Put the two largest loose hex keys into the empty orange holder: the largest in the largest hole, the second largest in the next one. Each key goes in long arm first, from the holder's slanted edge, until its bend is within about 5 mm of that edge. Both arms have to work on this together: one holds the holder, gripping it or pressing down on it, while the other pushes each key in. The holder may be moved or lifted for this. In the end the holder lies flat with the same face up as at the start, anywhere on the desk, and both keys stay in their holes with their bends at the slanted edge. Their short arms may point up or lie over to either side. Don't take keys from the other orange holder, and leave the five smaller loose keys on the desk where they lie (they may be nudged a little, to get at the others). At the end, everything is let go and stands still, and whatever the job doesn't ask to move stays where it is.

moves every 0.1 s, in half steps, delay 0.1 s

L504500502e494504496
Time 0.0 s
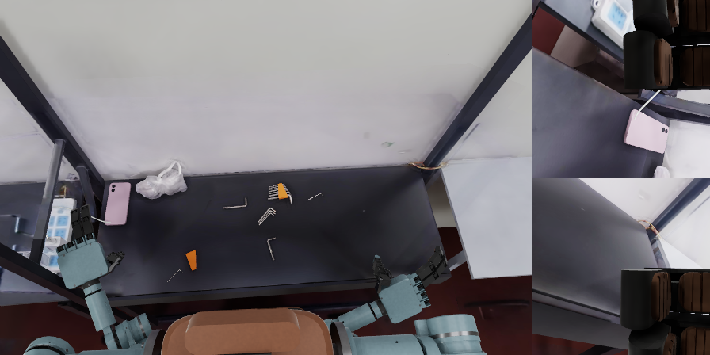C563 R595788332496564576400501494145e593782255 L384784342495596529428476565147e441764230

R502504496 L515502511498508496500e475514487
R502504496 L533504518496518494500e451526475
L551512519492526496500e430532466
L575520516486536493500e410536463
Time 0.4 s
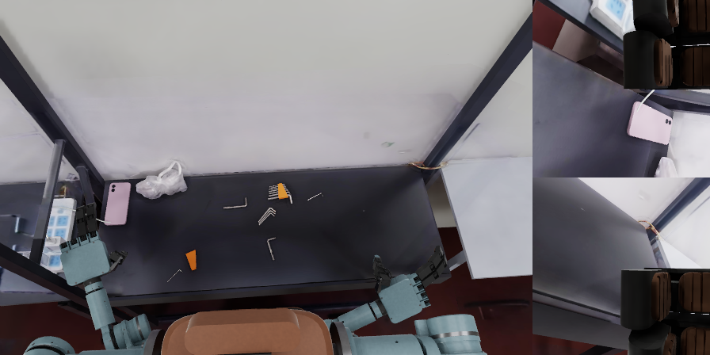C563 R595788332496564576400501494145e593782255 L388785344498596527432479571147e434767227

L596528505480546495500e392534464
L615540488476554499500e374530467
L624554465472558505500e371520475
L624562436468562506500e377510485
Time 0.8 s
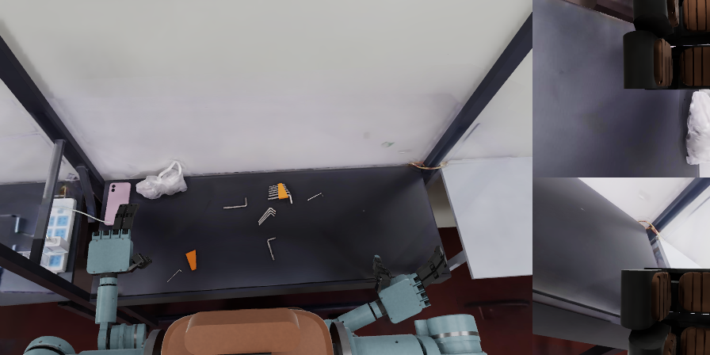C563 R595788332496564576400501494145e593782255 L410792343508599510461494592147e411773220

L607562418468560508500e394502494
L585560410471554512500e428496498
L556546423477540511500e476494495
L529528451486524507500e521498487
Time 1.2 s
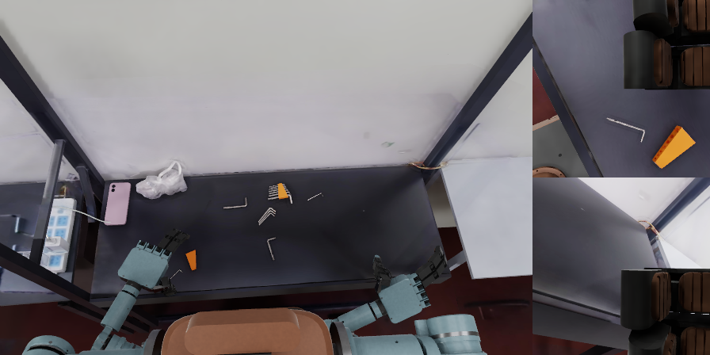C563 R595788332496564576400501494145e593782255 L432805325500599483504517599147e382773220

L509512480496510504500e557502479
L502506496e578506472
L500506498e580508472
L500504498e577508474
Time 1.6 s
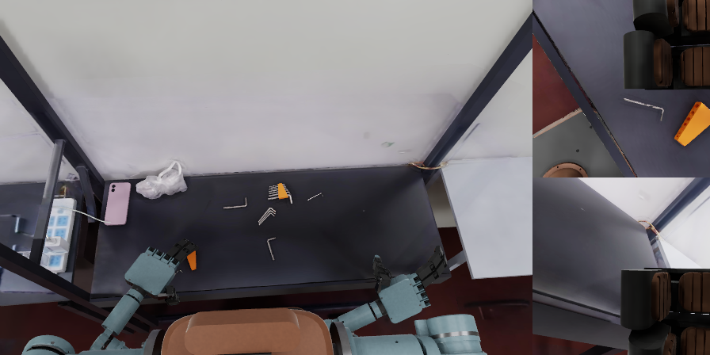C563 R595788332496564576400501494145e593782255 L434806323498598482507518598147e376772221

L500504498e577508474
L500504498e577508474
L500504498e577506474
L500504496e577506474
L500504498e578506472
Le579508474
Le577508474
Le578508472
Le578508472
Le580508472
Le580508472
R488500503498494498495 L500508500500502500484
R478498507496488496495 L500514500498504500484
R474498509494488494500 L498516502
R474498509494488494500e489496475 L498516502500504502500
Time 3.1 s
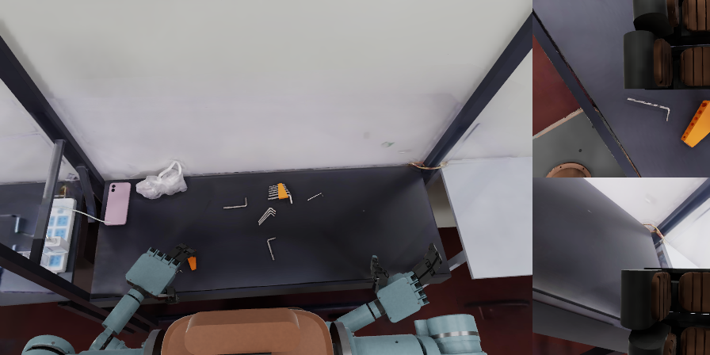C563 R592788333494566575401503489138e594781254 L434808323497598481509519598128e374772223

R476498509496486494500e490496469 L498518500e477496513
R488502501496494498500 L498510500
R486500503496494498493 L496510502502504502487
R478500507494488494493 L500516502500504500487
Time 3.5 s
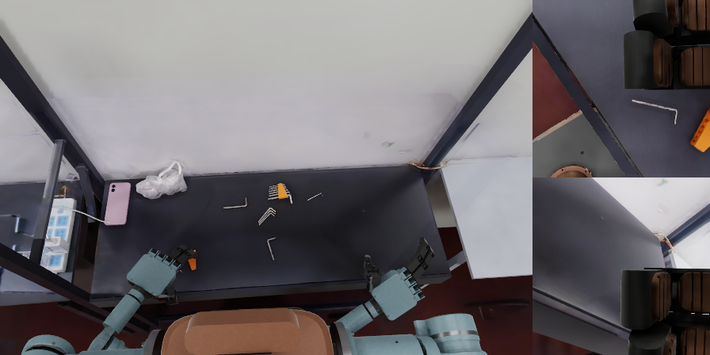C563 R587787335491569572402507481136e593781251 L434811323497598481511520597125e371772224

R476500507494486494500 L498518502500504500500
R476500507496486496500 L500516502500504500500
R478500507496488496500e501498490 L498516502
R478500507494488494494e503498490 L498510500
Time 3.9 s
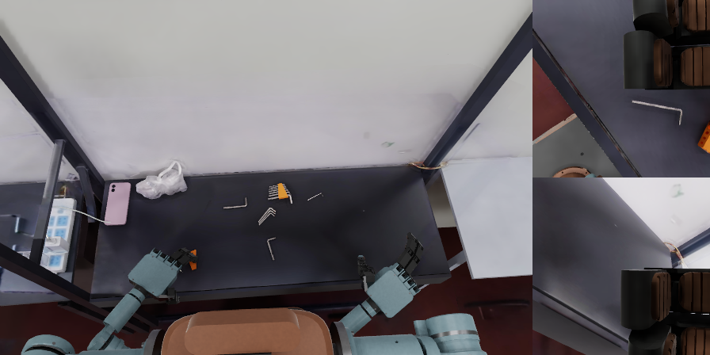C563 R582787336486572568405510471130e594781251 L434814323497598481514519597115e370772226

R476500507494486494493 L500506500e488498507
R474498509494486494500 L500504500e485498509
R476500509494486494500 L492508502504504508500
R480500507496488496500 L498506500
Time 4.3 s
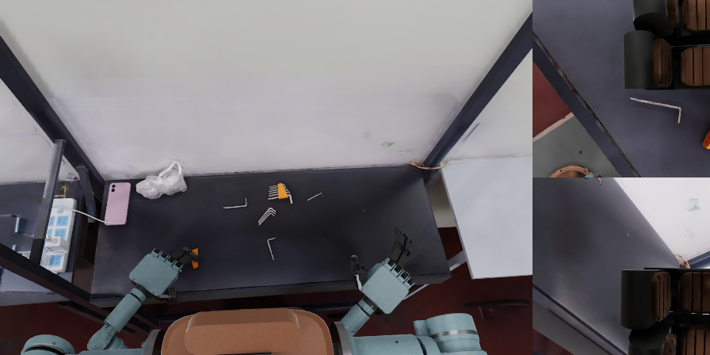C563 R577787338483576563409513461124e596781249 L434815323497598481515519597117e368772227

R482500505496490496494 L498504500
R476500507494486494494 L498506500
R474500509494484494500 L498506498
R476500507494486494500 L498506498
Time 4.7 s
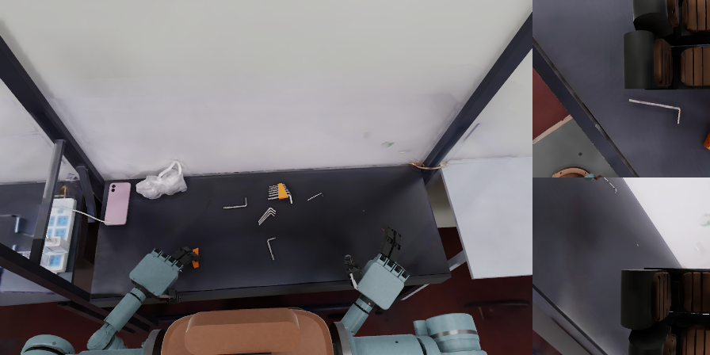C563 R572788340481579558414515451118e598780250 L434815324497598482515518597118e368772227

R484500505496490496500 L498508498
R484500505496490496493 L510506499500494500500
R478500507494486494493 L522506499500488500500
R476500509494484494500 L528506497498486500500
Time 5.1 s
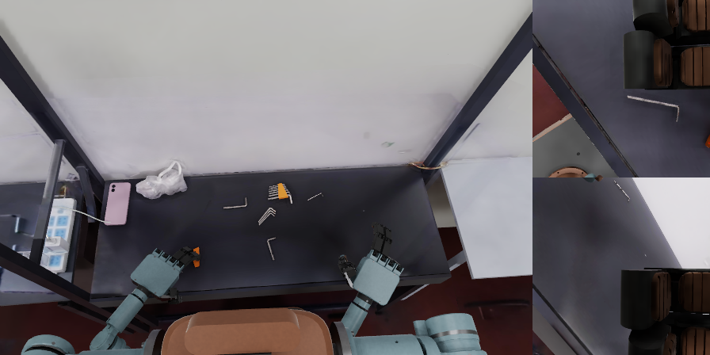C563 R567788341479582553420516443112e601780250 L435815323498598483514517597117e371773226

R500500500500500500500 L500500500500500500500
R500500500500500500500 L500500500500500500500
R492502504498496498500 L498522498498490508500
hold
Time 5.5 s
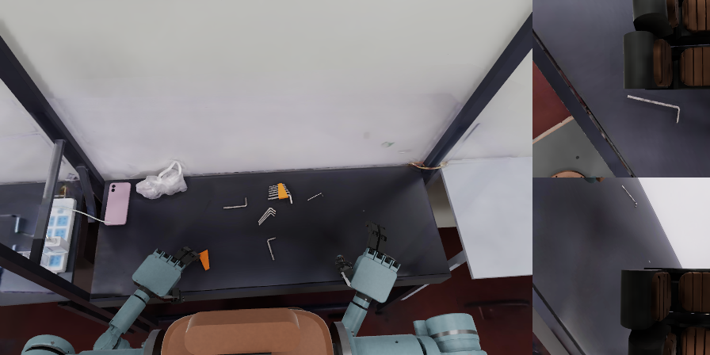C563 R565788342479584550423517439110e602780250 L436816324496598483510518598117e374773224

hold
hold
hold
R488500503496492496466 L502488502
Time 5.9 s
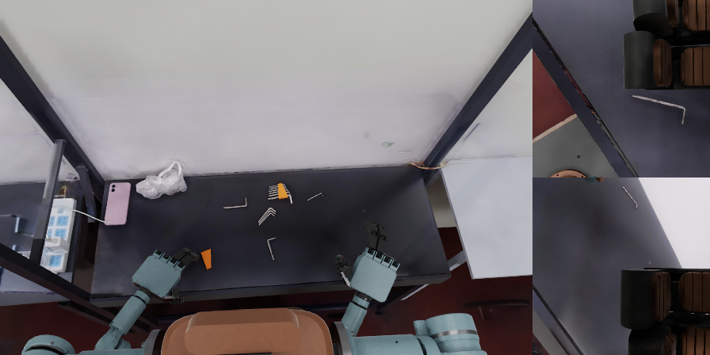C563 R565788342478584550423517439110e602780250 L435816323495598482509518598117e375773224

R478500507492484492467 L504478502
R482500505494486494500 L506480500
R482500505496486496500 L514488503502508498500
R476502507494484494500 L522496507500514498500
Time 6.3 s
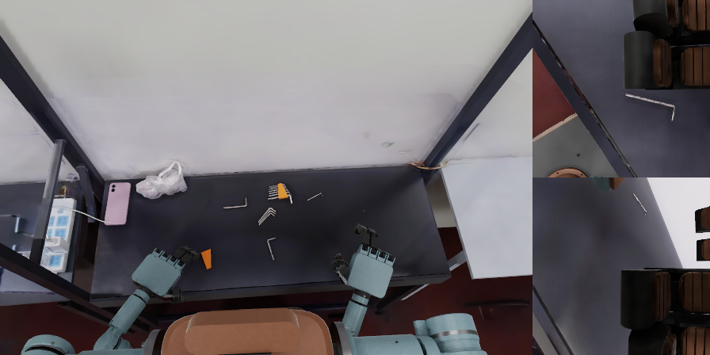C563 R560788343477587544431517430074e605779251 L437813324496598482511518598117e372773227

R480500507494486494500 L520498507500512500500
R480500507494486494500 L516498507500510500500
R478502507494482492500 L518500507500510498500
R476500509492480492500 L518500507500512498500
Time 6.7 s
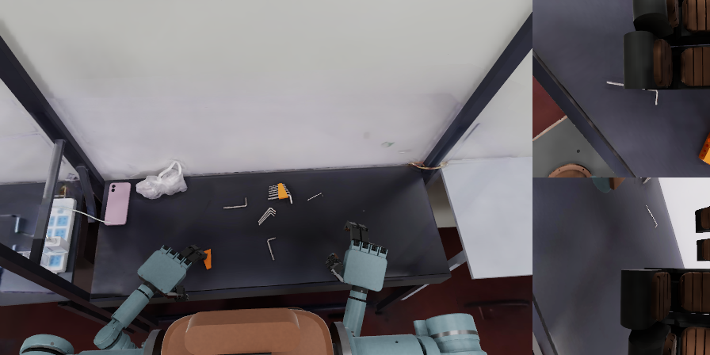C563 R556789344478590538439517422074e608779252 L441812325495598482519518597117e367774234

R482500507494486494500 L514500505500508500500
R480500507494486494500 L506500502
R476504507492482492500
R476502509492480494500 Le492498508
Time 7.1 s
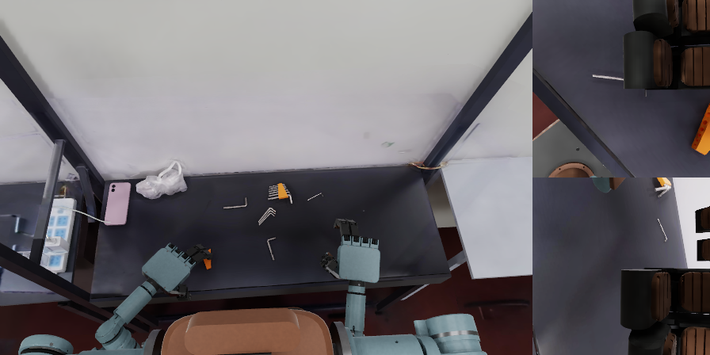C563 R550789346479593529453516413075e613778255 L443812326495598483524518595117e365774238

R484500505494488494500 Le492498508
R484500505496486494500 L496502502
R478504509492480492500
R476504509491480489500
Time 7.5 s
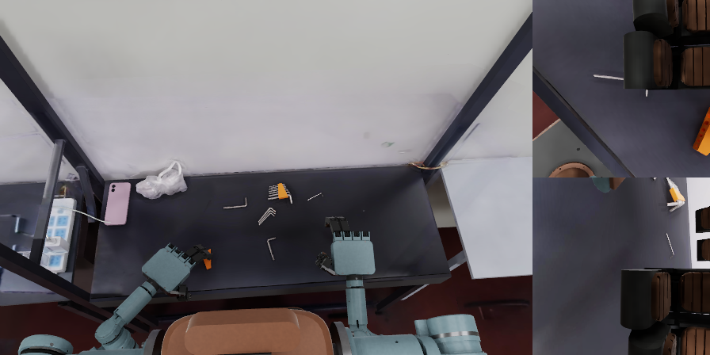C563 R545790347481596521466513407075e616777258 L443813325495598482523518595117e364773239

R486500505496488496500
R486500505496486496500
R480504507492480492500
R479502509492480492500
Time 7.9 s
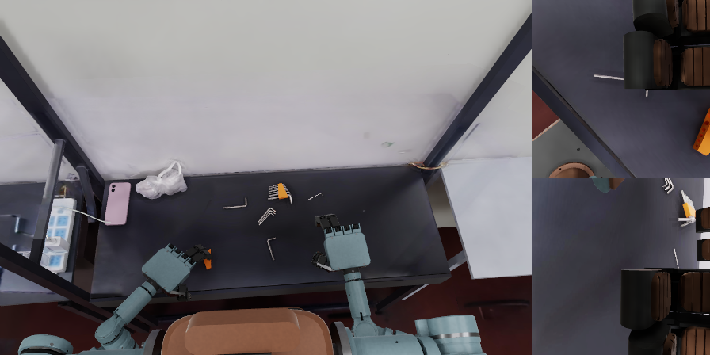C563 R542791348484598515477511403075e619776261 L443813325495598482523518595117e364773239

R478502509493478490500
R476504509491476489500
R480504507490480493500
R479502509492480492500
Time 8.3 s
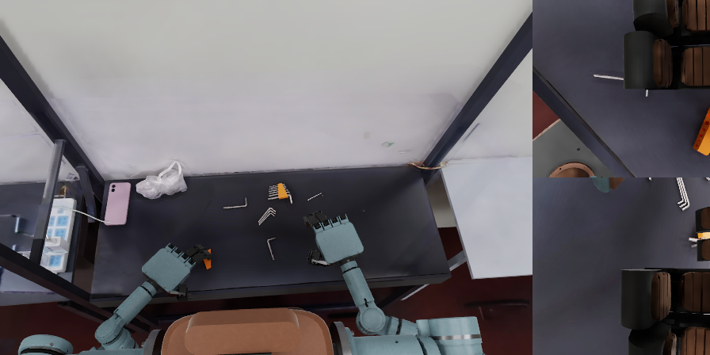C563 R536792350490599504496504400075e622775268 L443813325495598482523518595117e364773239

R478504509491476489500
R484502507492480494500
R484502507492480492500
R478506509489472487500
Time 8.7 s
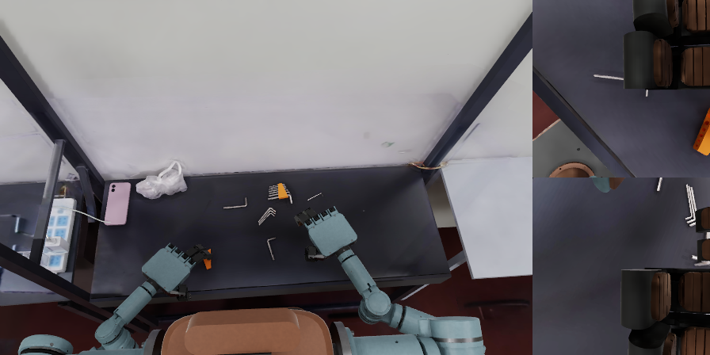C563 R533793352497600497510498401075e624773275 L443813325495598482523518595117e364773239

R484502505492482494500
R488502507494482492500
R480510507489470487500
R479508511487468485500
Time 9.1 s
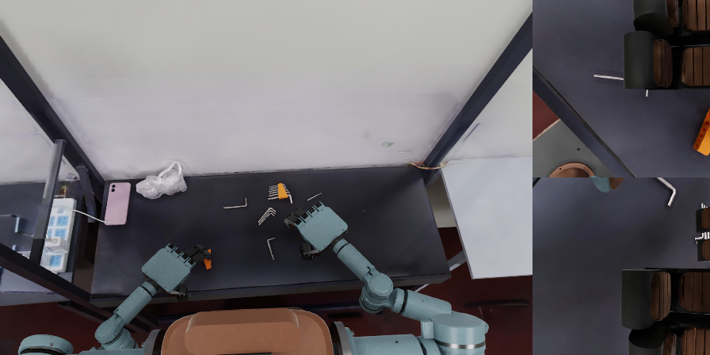C563 R528795352505599490528489405075e626767288 L443813325495598482523518595117e364773239

R481506511489468485500
R483504513494468492500
R483510509500466498500
R485508511502468500500
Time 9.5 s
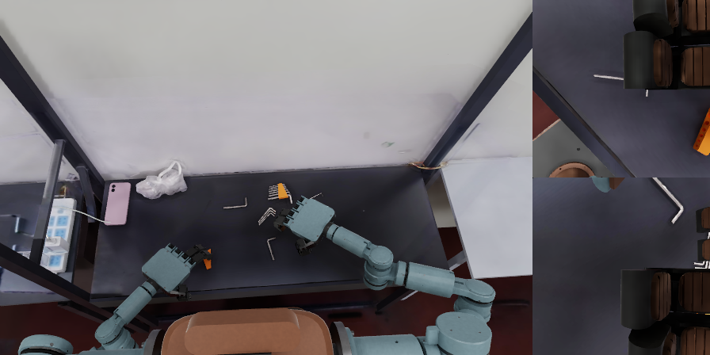C563 R523797354516598487553480418075e628755305 L443813325495598482523518595117e364773239

R489510509500468498500
R496506508500482498500
R496506506502484500500
R490510501500472500500
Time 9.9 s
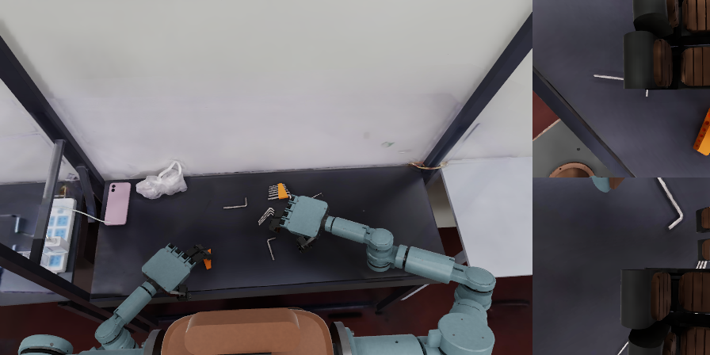C563 R521798355519598490566480428075e627751310 L443813325495598482523518595117e364773239

R494508504500480500500
R496506508502482500500
R494510504500478500500
R494510502500478500500
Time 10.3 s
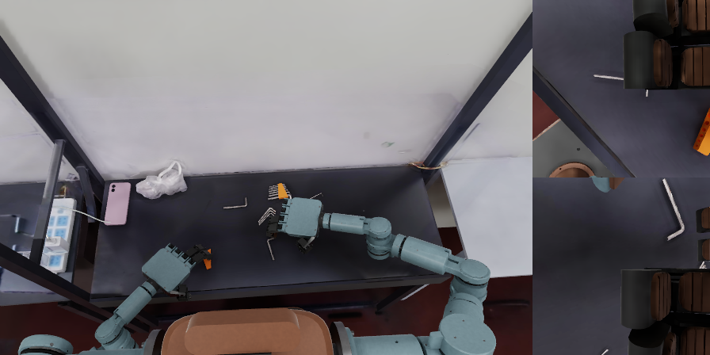C563 R520801355520598494578480440075e624749314 L443813325495598482523518595117e364773239

R496508504500480500500
R496508504500482500500
R496506502500482500500
R496506502500486500500
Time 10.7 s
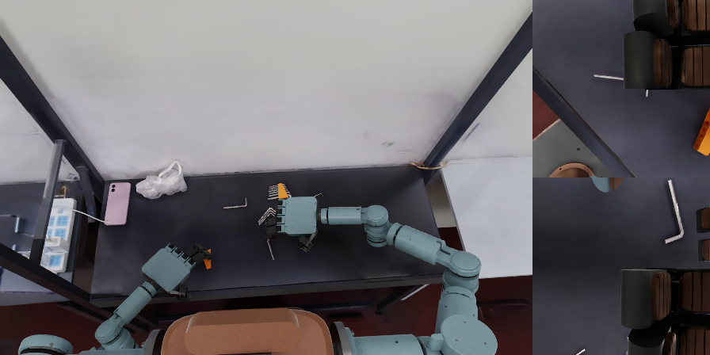C563 R519802356521598497586480453075e619747318 L443813325495598482523518595117e364773239

R498506502500488500500
R500506500500486500500
R498504502500488500500
R498504502500490498500
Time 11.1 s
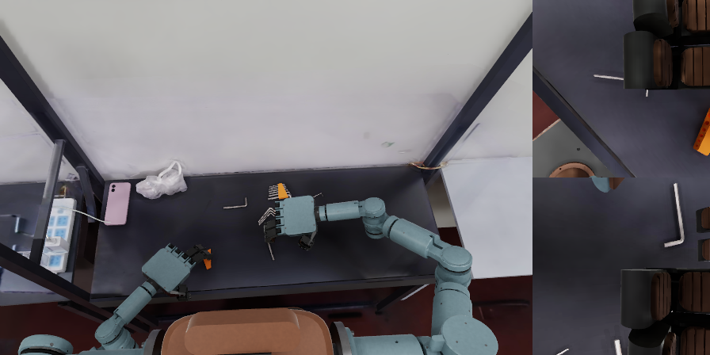C563 R519804356521598499591480463075e613747321 L443813325495598482523518595117e364773239

R498504500500490498500e476510501
R498504502500490500500e474514501
R498504502502494502500
R498504500500494500500
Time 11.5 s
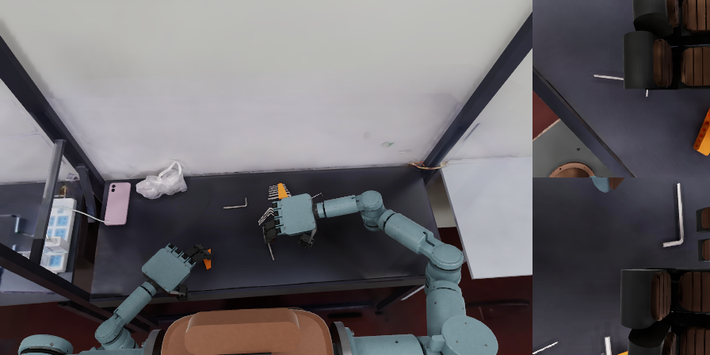C563 R518804356521598501593480469075e609747322 L443813325495598482523518595117e364773239

R500504500500492500500
R500506500500490500500
R498504500500490500500
R498504502500490500500
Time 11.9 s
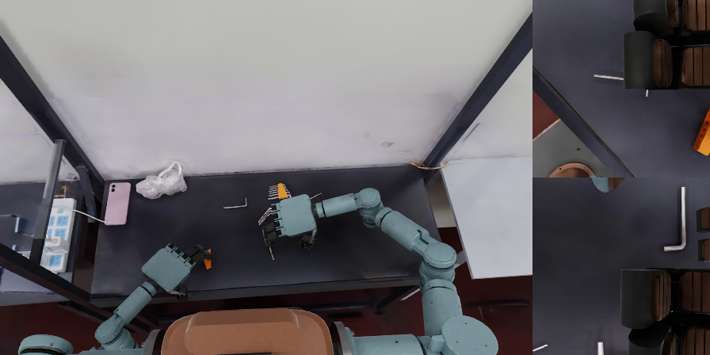C563 R518806356521598502595480476075e604747323 L443813325495598482523518595117e364773239

R500504500500490500500
R498504500500490500500
Re478510497
Re494510496
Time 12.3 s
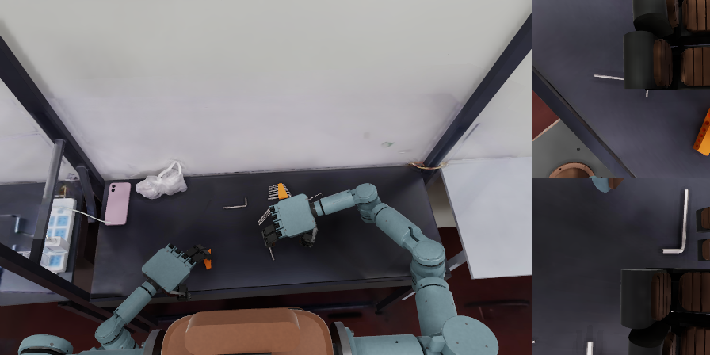C563 R518806356521598504596480482075e599747324 L443813325495598482523518595117e364773239

hold
hold
hold
R502508498 L500504500
R502514498500502500500 L500508500500502500500
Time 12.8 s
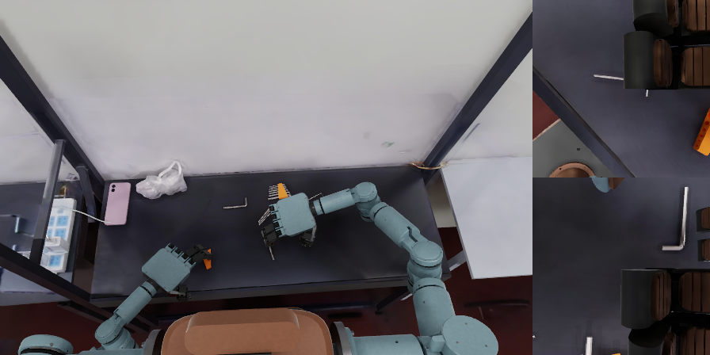C563 R518806357521598504596480482075e598748324 L443813326495598482523518595117e364773239

R502514498 L498508500
R502512498 L498508502500502500500
R502508498 L498506500
R502508498500502500500 L498502500
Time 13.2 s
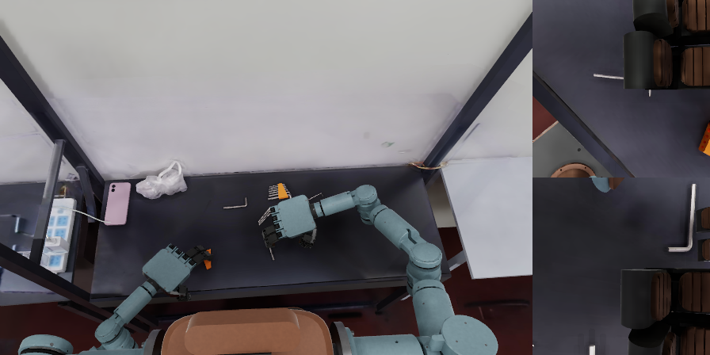C563 R519809356521598504596480481075e598749323 L443814326495598482525518595117e364773239

R502508498 L500502500
R502510500
R500508500
R500506498 L500502500
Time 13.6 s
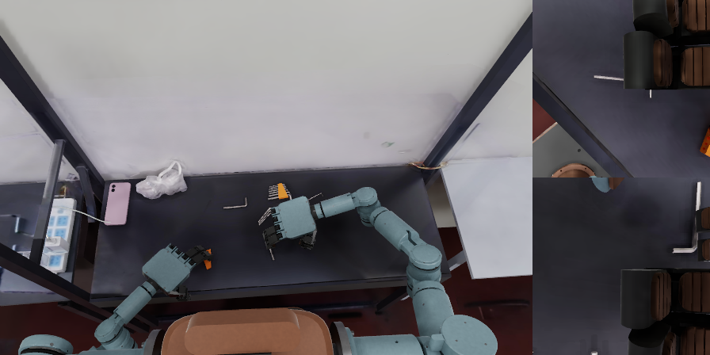C563 R519811356521598504596480480075e598750323 L443815326495598482525518595117e364773238

R502506498
R502506498
R500506500500502500500
L500502500
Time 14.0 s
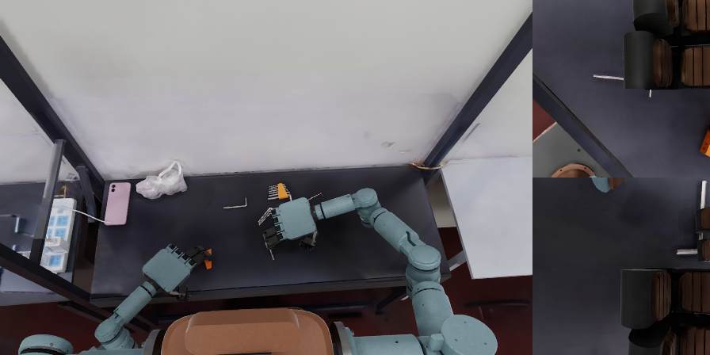C563 R519812356521598504596480480075e598751322 L443815326495598482525518595117e365774238

R500504498
R500506500e492510494 L500502500
R500504500e490510493
R498502500 L500504500
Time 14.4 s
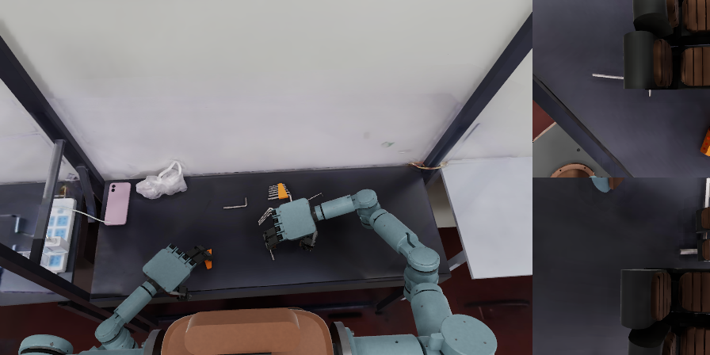C563 R519813356521598504596480480075e597752321 L443815326495598483525518595117e365774238

R500504500
R500504500
R500504500 L498502500
R500504500 L498504500
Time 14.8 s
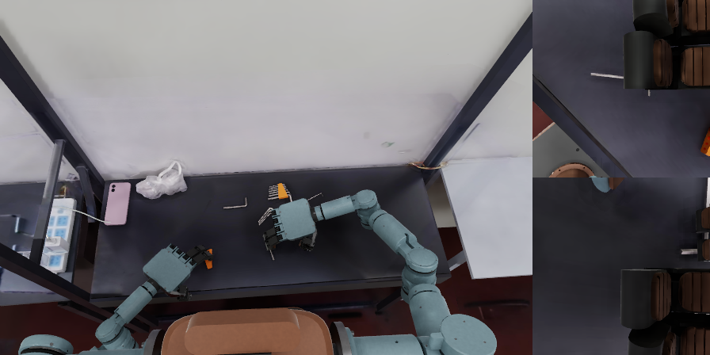C563 R519814356521598504596480479075e596753321 L443815326496598483526518595117e365774238

R500506500 L500504500
R500504500
hold
hold
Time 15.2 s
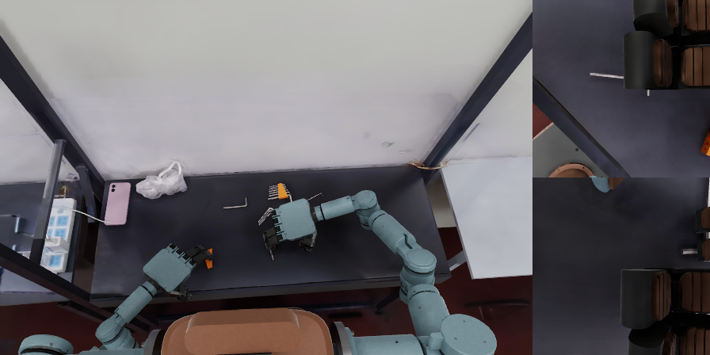C563 R519814356520598504596481479075e596753321 L443815326496598483525518595117e366774238

hold
hold
R488502495500512500500 L506502498500492500500
R476502493500524500500 L514502495500486500500
R486502493500516500500 L512502493498490500500
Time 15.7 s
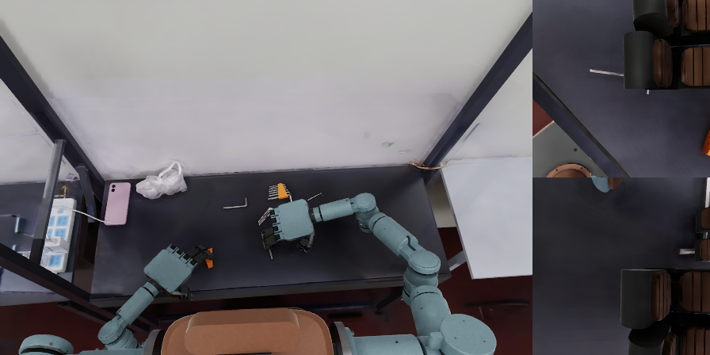C563 R517814355521598502594481473074e599754320 L444815326496599483522517596118e369775235

R484498491500514500500 L512500497498488500500
R476500495500522500500 L516502497500484500500
R484502495500516500500 L514502495498488500500
R482500493500516500500 L514502495498488500500
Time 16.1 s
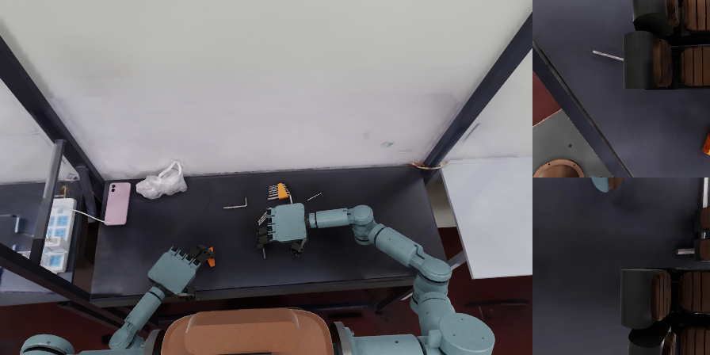C563 R512814354521598499589481460074e606758315 L447815325498598482512518598119e383776227

R476500493500522500500 L516502497500486500500
R480498491500516502500 L514502495498488498500
R480500493500516500500 L512500497498488498500
R474500495500522500500 L514502497500486500500
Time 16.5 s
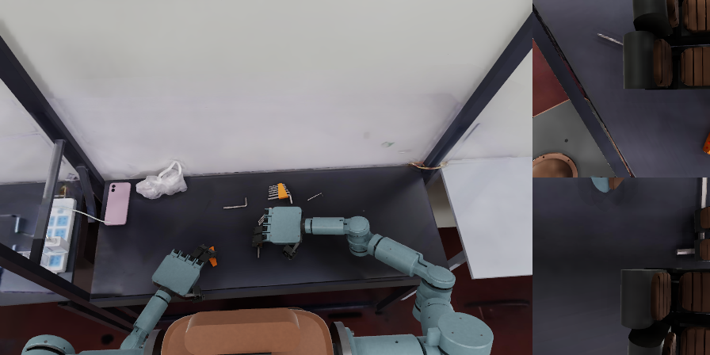C563 R508814353520598496582480447074e608761311 L450815325499598482503518598119e397774220

R478500495500518500500 L514504495500488500500
R478500493500516500500 L514502497498488498500
R474500495500520500500 L514502499498486498500
R476500495498518502500 L514504497498486500500
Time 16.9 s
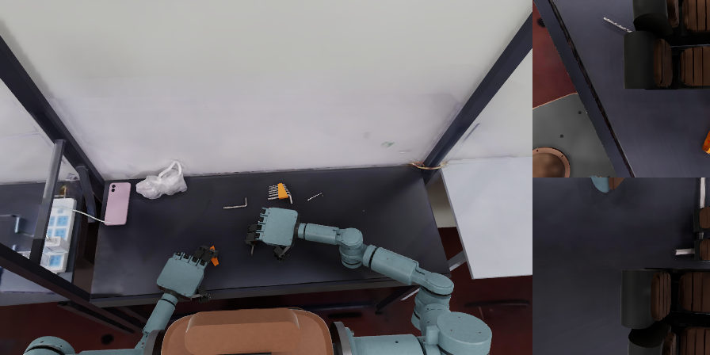C563 R503814352520598493573481434073e607764308 L453815325501599483494517598118e417767215

R476500495500516502500 L514500497498486498500
R472500495500520500500 L516500497498484498500
R474500495500518500500 L514502499496486498500
R476500495500516500500 L514502501496486496500e555458513
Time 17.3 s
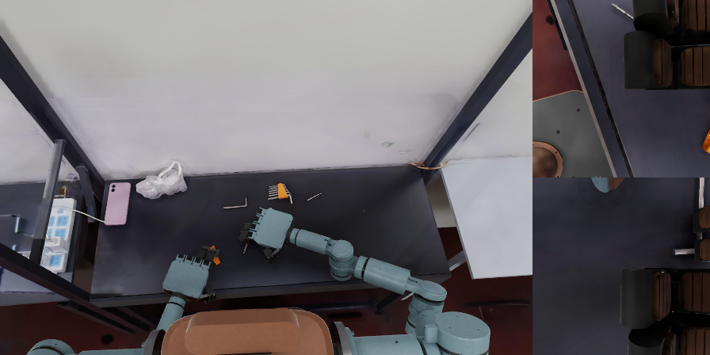C563 R498814352518598490564481426073e603768304 L455815324501599483485517597118e436756214

R476500497500516500500 L512502499500488498500
R478500497500514500500 L514502497498490498500
R482500497498512500500 L510504499498490500500
R484500497500510500500 L506502498
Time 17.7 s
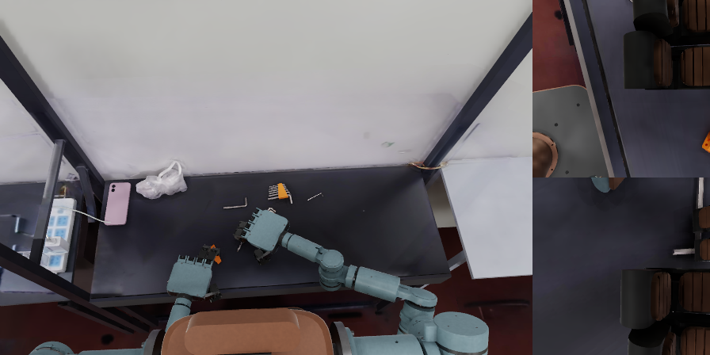C563 R494814352517598489555481419073e598771301 L458815325503599483477517596119e445748217

R484500497500510500500 Le482514491
R484500499500510502500 Le473524487
R486500499500508502500
R488500497500508500500e486500499
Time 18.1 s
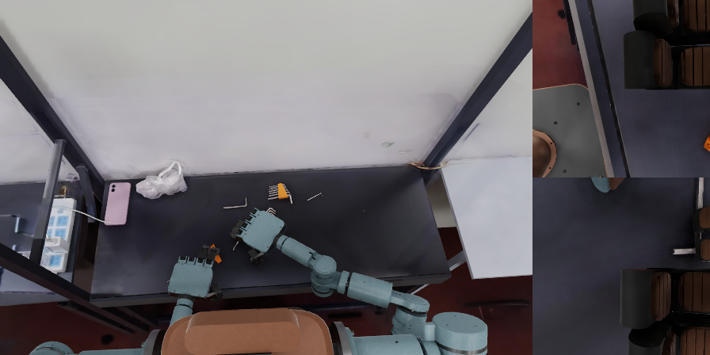C563 R490814352515598487549481415074e594773298 L458815324504598483475518595119e445748216

R488500499500508500500e488500501
R494500502
R494500500500504500500 Le488510495
R494500502500506500500 Le486512495
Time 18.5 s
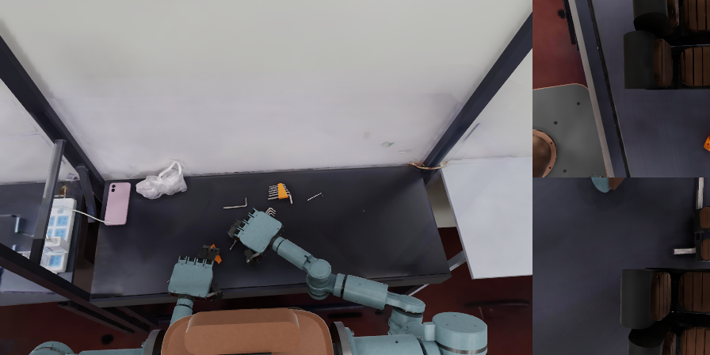C563 R488814352515598487545481412074e591774297 L458815324504598483475518595119e445748216

R492500500500506500500
R492500500
R494500500500504500500
R496500500
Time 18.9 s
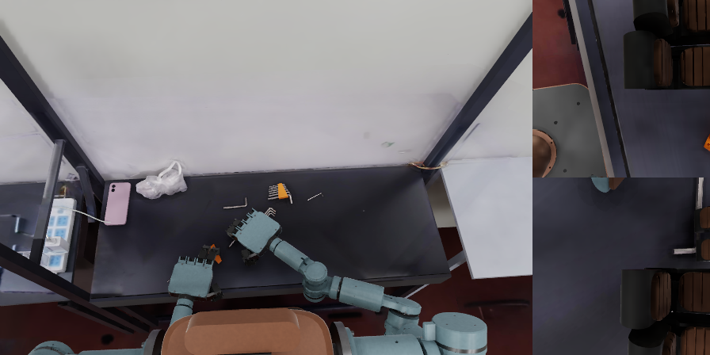C563 R487814352514598486541481411074e589774296 L458815324504598483475518595119e443749216

R494500500500504500500
R496502500
R496500500498502500500
R496500500498504500500 Le490508497
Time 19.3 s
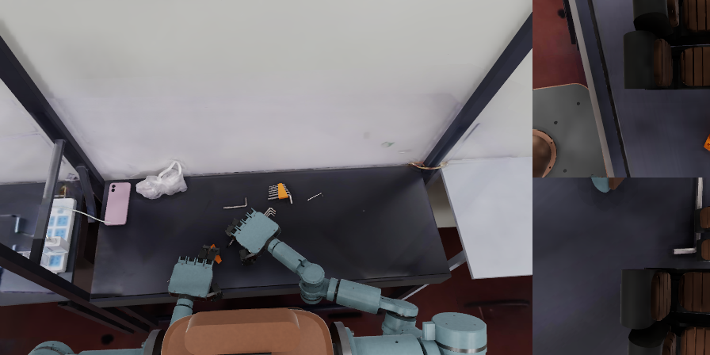C563 R486814352514598485539481410074e587775295 L458815324504598483475518595119e443750215

R494500500 Le490510497
R496500500500504500500
R496500502
R496502502500502500500
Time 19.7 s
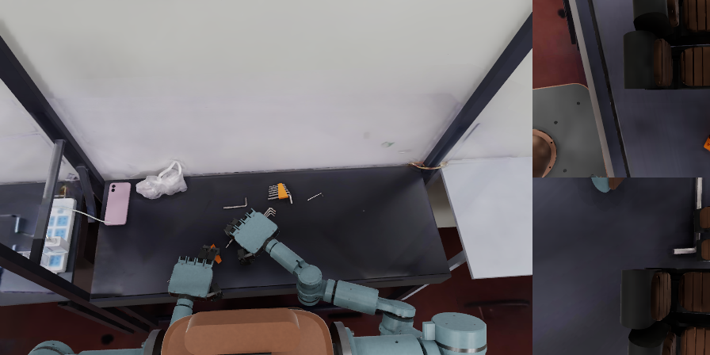C563 R485814352513598485536481409074e585775295 L458815324504598483475518595119e442751215

R496500500500504500500
hold
hold
hold
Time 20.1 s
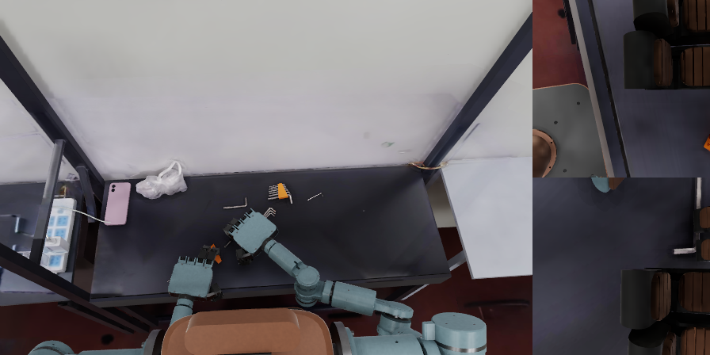C563 R484814352513598484535481408074e584775294 L458815324504598483475518595119e442750215

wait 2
R500490500 L498490500
R500480500 L498478500
R498482500 L500482500
R502492498 L494494504500512498500
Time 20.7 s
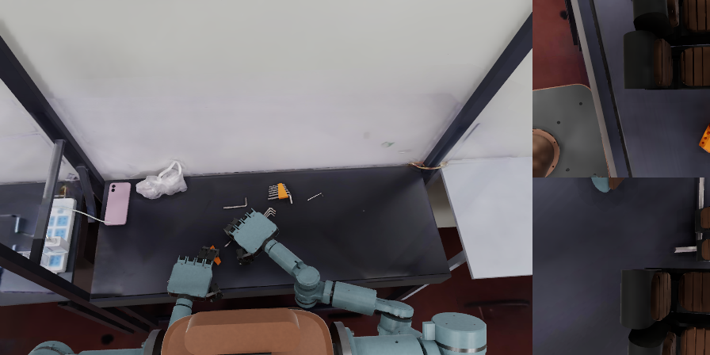C563 R485813351514598484534480408075e585775295 L458813324503598482475519595116e439753214

R506498494 L486500507500522500500
R508500494500498500500 L482500507502520504500
R506500496 L483498509502518502500
R506498496 L487498509502518500500
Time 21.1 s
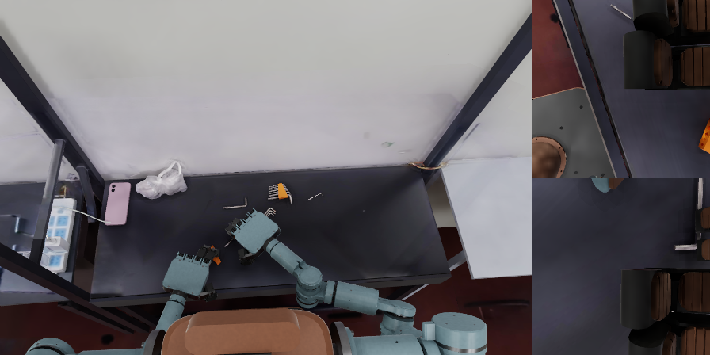C563 R486812351514598484534480408075e586775295 L455814325502598480488520597116e426762214

R504498496 L487498511502518502500
R504500496 L488498507502514502500
L488498507502512502500
L490498507502512502500e416530536
